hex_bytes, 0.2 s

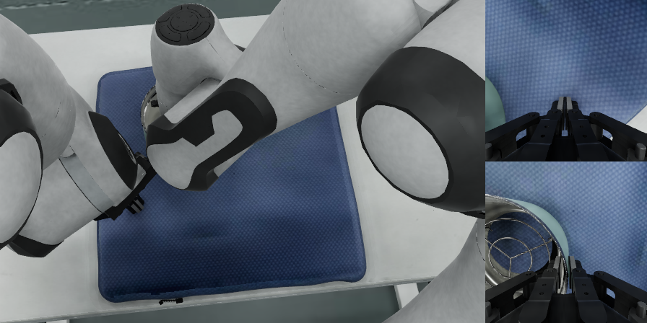R -77 892 505, -3 100 3, 17 4 -99, 8. L -176 940 444, 22 98 3, -64 17 -75, 1. Camera 984, 0 87 49, 100 0 0

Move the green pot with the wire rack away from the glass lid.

7ED7FA7D1800800800FFF7FB800802800800800FEC
